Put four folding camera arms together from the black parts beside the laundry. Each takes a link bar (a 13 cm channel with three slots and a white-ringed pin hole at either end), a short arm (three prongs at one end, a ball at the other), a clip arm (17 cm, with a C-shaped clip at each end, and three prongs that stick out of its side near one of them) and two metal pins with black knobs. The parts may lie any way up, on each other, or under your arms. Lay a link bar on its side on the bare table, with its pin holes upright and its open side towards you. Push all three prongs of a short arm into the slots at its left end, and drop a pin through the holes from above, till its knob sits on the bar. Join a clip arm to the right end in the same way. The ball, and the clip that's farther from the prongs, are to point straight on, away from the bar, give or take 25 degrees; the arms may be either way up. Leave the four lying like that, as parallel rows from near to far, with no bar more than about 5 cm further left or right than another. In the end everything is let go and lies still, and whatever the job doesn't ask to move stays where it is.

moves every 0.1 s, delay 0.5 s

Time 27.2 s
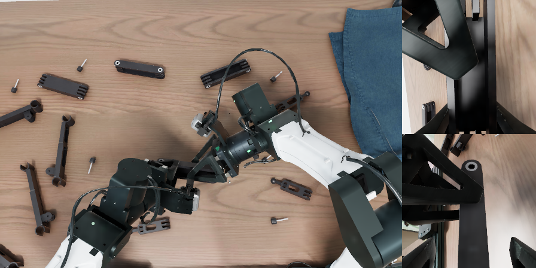C570 R491699302415543471512571569056 L480698304546566559488571430032

R500499500500500500486
R500500500500500500486
R500500500500500500486
R500500500500500500489
R500500500500500500493
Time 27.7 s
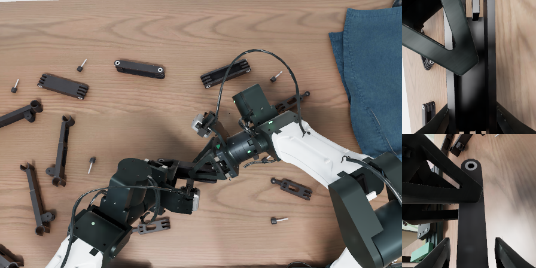C570 R491699302414543471512571570032 L480698304546566559488571430032

R500500500500500500493 L500501500500500500520
R500500500500500500493 L500501500500500500520
L500501500500500500513
hold
hold
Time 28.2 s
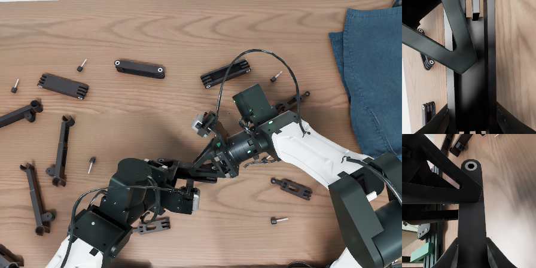C570 R491699302414543471512571570019 L480698304546566559488571430032

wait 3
L498490498502499499500
L497479498505499497500
R499492502501500501490 L495474495507499496500
R499485503502500502490 L493473495506499497500
R498477504503500502490 L487474492505497498500
R496471506504500502490 L482470492506496497500
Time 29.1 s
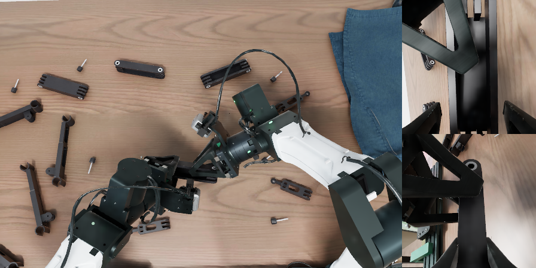C570 R491699302415543471512571570019 L480698304546566559488571430051

R494476498505498501490 L472482494503491499500
R493485488505496499490 L465498495498488501500
R493493486503495498490 L472505496496490502500
R491507488509495497490 L470507499496488501500
R489518491516494497490 L466507501496485500500
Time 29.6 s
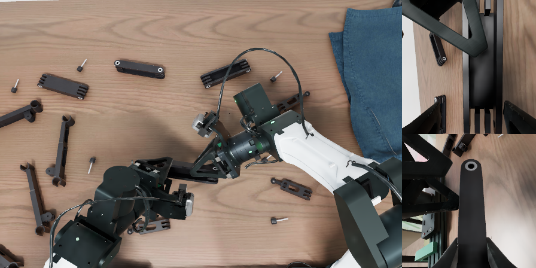C570 R491696301415543471512571569019 L477690301547561564492575434051

R492517493515495497490 L475505501497488500500
R494522491516495496490 L474506500497488500500
R492525492519495496490 L468508500496486500500
R490529488522494496490 L460508500496482500500
R490532487523494496490 L461508499496482500500
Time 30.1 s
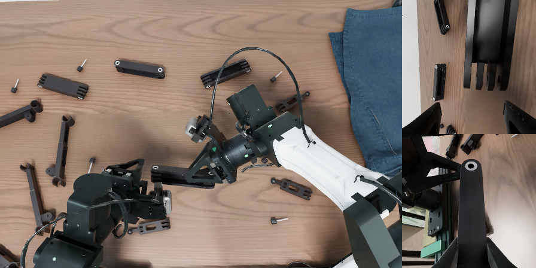C570 R489692297417546470510566574019 L463688300533562571504574433051

R491533488524494496490 L462506500497483499500
R491534489524495496490 L462505501498483499500
R493538490523496496490 L464505501498484499500
R495540491520497495490 L469504502498487499500
R499537494514498494490 L479503501498491499500
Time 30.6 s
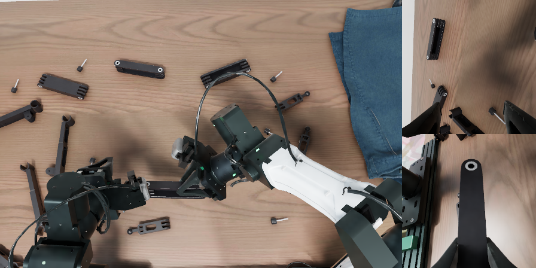C570 R484701292420555475504547588019 L447690301514565574520572433051

R500534502511500495490 L483501503500493499500
R500529508509502496490 L484496505502493499500
R500525509508502497490 L484496505502493499500
R500523507506502497490 L487497504501494499500
R500521505505501497490 L489496503501495499500
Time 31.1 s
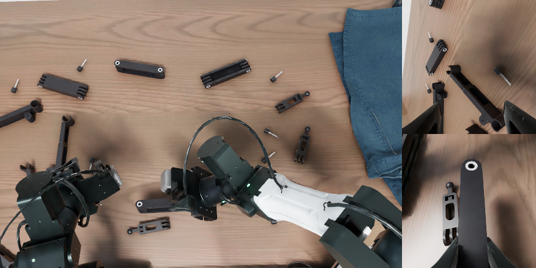C570 R479711287421560486496518598019 L431691302494568573538570439051

R501520503503501497490 L491496503501495499500
R501519502503500497490 L492496502502496499500
R501519502502500498490 L495497501501497499500
R500520503502500499490 L497498500
R500521503502500499490
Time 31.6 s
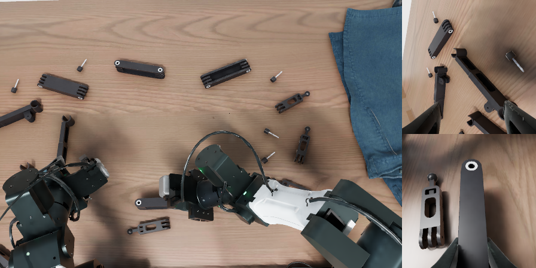C570 R477716290421561495498506600019 L424691303486567573543570444051

R502520501 L500498501
R503518500 L500498501
R503515500 L500498501
R503514500
R503514500
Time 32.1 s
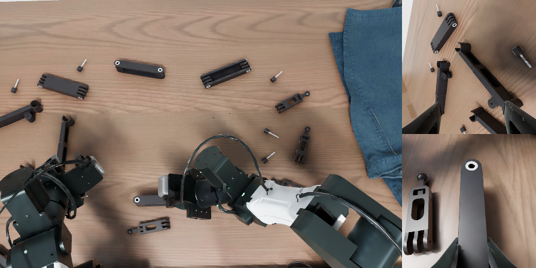C570 R476718291419559498499502600019 L422691304484567573545571445051

R503513500
R503511500
R502507500
R502507500
R502507499
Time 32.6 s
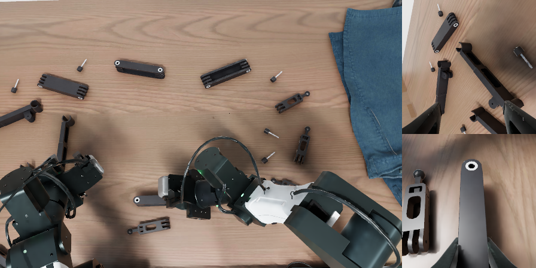C570 R476720292419559498498501600019 L422690304484566573546571446051

R503506499
R503506499
R502506499
R502506498
R502506498
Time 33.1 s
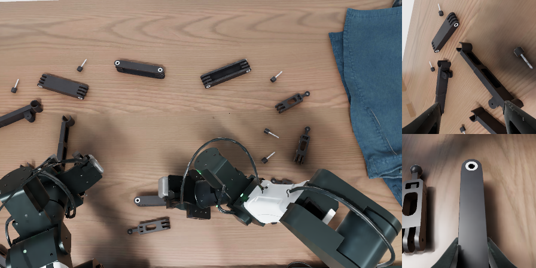C570 R476721292420559498498500600019 L422690304484566573546570446051

R502506498
R502506498
R503505498
R503505498
R502505498499500499534 L500493501501500501500
R503505498499500499534 L500486502502500501500
R501500500500501500520 L495487498501498500500
R498493501 L492492493499496500500
R498483504502501503500 L483502487498491499500
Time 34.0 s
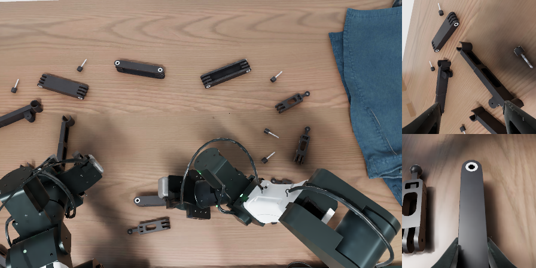C570 R476721292419559498498500600019 L422690304483566573546570446051

R497472507504501505500 L475508484498487499500
R497464508504501506500 L467512482499484500500
R495456509505501507500 L464515481500482500500
R494462508505500507500 L475516485499487499500
R493454510507500509500 L490518490497494498500
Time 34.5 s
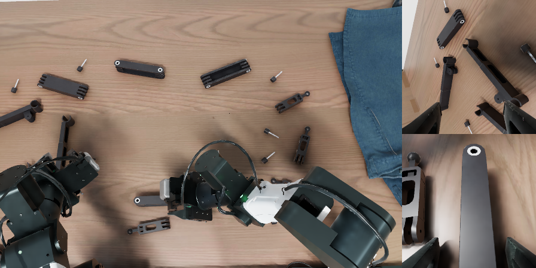C570 R477724291421562498498501600052 L420687303481566572548571448051

R493446511507500510500 L499515494498498498500
R492444512508500510500 L501515495
R487450506505498505493 L502515494497499498500
R483460497502495499493 L502514495498500498500
R482470495502496493492 L502513495
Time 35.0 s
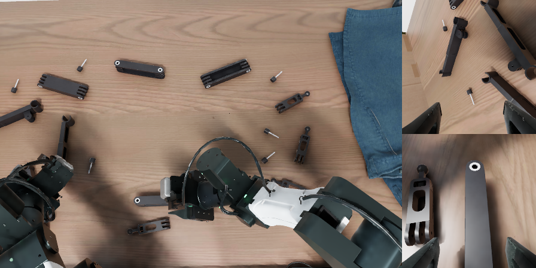C570 R478718291421562499499500600052 L407687298465564568557572461051

R480476494504495490500 L502510496
R481481496506496489500 L502505499
R481485499507497488500 L502503500
R483492498507497486500 L502501501
R484494498507496485500
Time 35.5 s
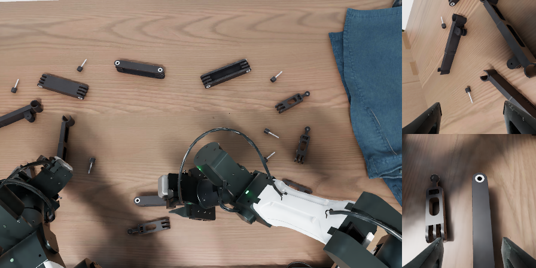C570 R479711288426567495497504600045 L406689298464565567558572461052

R484492499508496486500
R483491500508495488500
R484490503507497493500
R488490505507497495500
R493491505506498495500
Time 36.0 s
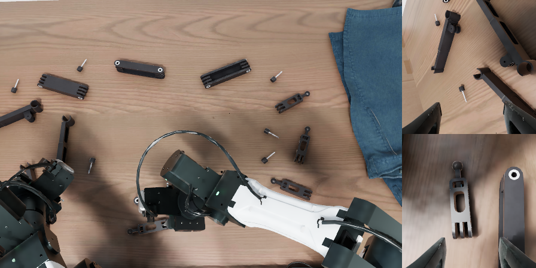C570 R477711281447584490491507599042 L407691297465567566559570460052

R493491504505498496500
R493491503505498496500
R493491502505497495500
R493492502505497495500
R490491503504498499500
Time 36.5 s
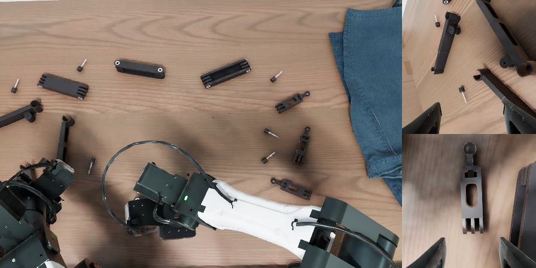C570 R476712279468594491487505599042 L407691297466566566559570460052

R489490505503499502500
R488488505503499504500
R487488505502499504500
R487488504502499504500
R487488504501499505500
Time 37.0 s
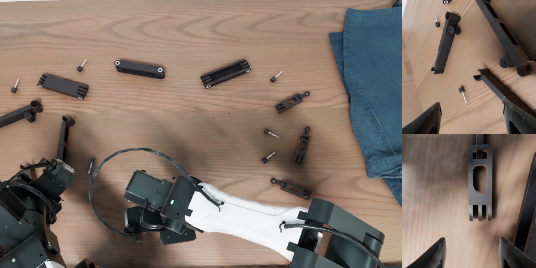C570 R479713277481598494484503599042 L407691297466566566559570460052

R490491502501499504500
R494495501
R495496500
R497497500
R498498500
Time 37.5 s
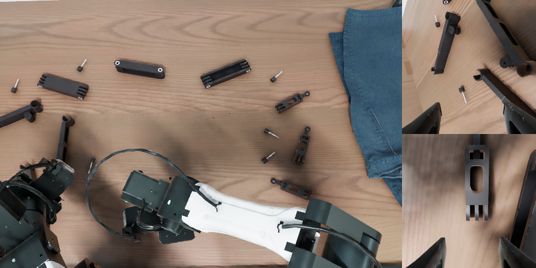C570 R478712278482598495484502599042 L407691297466566566559570460052

R498498499
R498499499
R498499499
hold
hold
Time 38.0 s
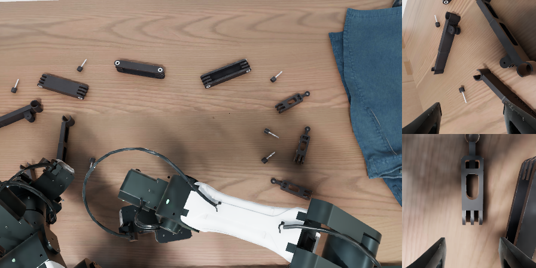C570 R476711279480598496483500599042 L407691297466566566559570460052

hold
R496502500
R493505500500501502500
R496509499499501500500
R502515497498501497500
R505520497498501496500
R504521498498501497500
R506523497498502496500
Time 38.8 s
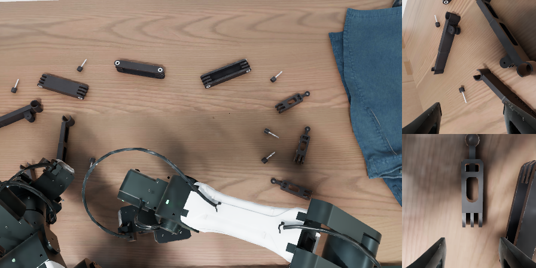C570 R475711279478598496483500598042 L407691297466566566559570460052

R509525495498502495500
R511527495497502494500
R511526495498501494500
R511524496498502495500
R511522496498502495500
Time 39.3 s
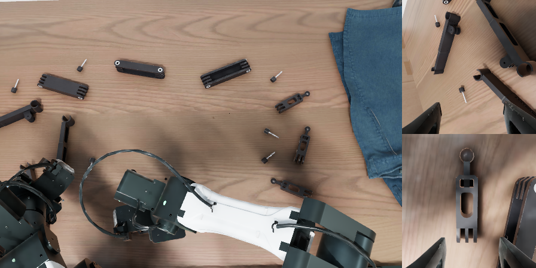C570 R472713279475597497482498598042 L407691297466566566559570460052

R510522496498502495500
R509522496498502496500
R511521496498502495500
R513518496498502495500
R513516496498501495493
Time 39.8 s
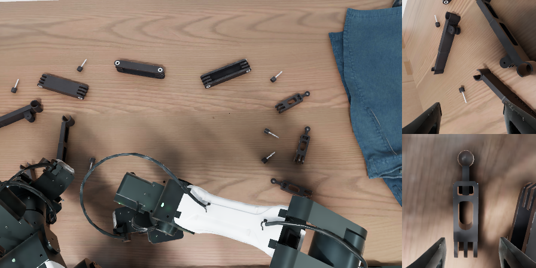C570 R471717279475597497482498598042 L407691297466566566559570460052

R512515496498501495493
R512515496498501495486
R512515496498501495486
R510512496498501495486
R509511499499502495487
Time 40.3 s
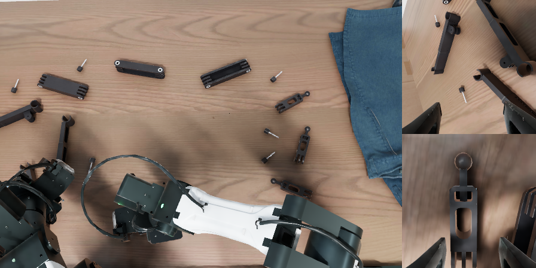C570 R470719279474596498482498598040 L407691297466566566559570460052

R509511500500501496489
R509511500500501496492
R510511501501501495494
R510511502501501495500
R510510502501501495500
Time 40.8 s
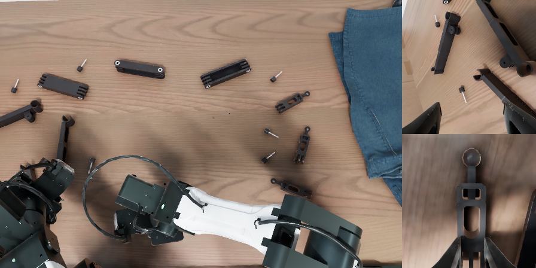C570 R470720278474596495482500598013 L407691297466566566559570460052

R510510502501501495500
R510510502501501495500
R509510501501501495500
R509510502501501495500
R512498504501501495500
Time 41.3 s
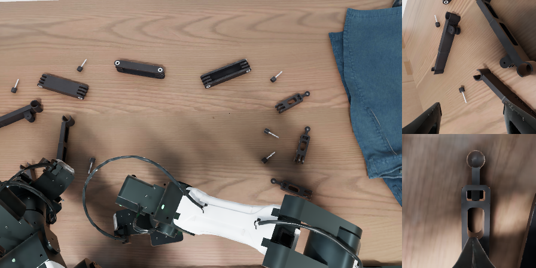C570 R470720278474596494482501598000 L407691297466566566559570460052

R515486506501502495500
R512486506501501496540
R506487506502501499540
R498487508502501502523
R497487508502501503500
R496487507502500503500
R496487507502500503500
R495487506502500504500
R495492503501500503500
R496496501
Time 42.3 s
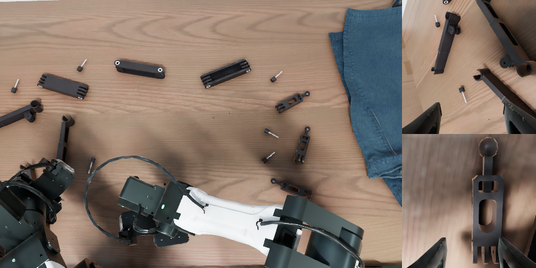C570 R475720277481598494483503598041 L407691297466566566559570460052

R496497500
R496501499
R496504499
R498506498
R498508498
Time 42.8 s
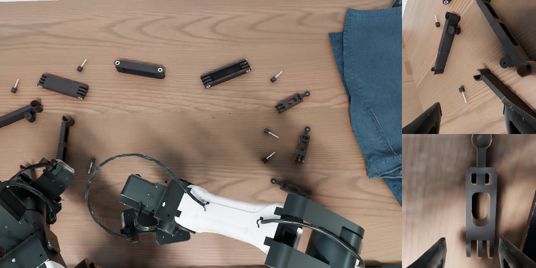C570 R476720278482598495484502599041 L407691297466566566559570460052

R496509498500499501500
R496511498500499502500
R498512497
R502512496
R502510496
R501509496
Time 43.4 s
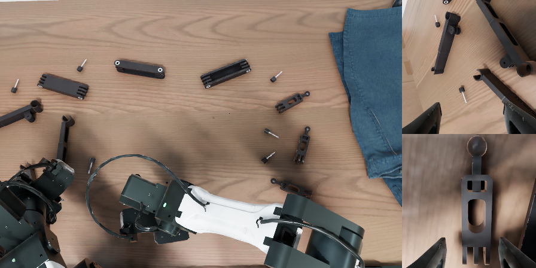C570 R474721279479598496484500599041 L407691297466566566559570460052

R501509496
R501509496
R501507496
R500504497
R499501498
